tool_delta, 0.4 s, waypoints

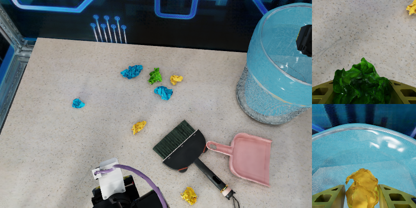R 389 470 418, 18 56 81, 98 -3 -19, 34. L -103 674 100, -24 78 58, 93 2 36, 44. Camera 759, 1 90 44, 100 -1 0

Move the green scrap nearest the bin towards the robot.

R465494527505486499525 L479478554504502492495
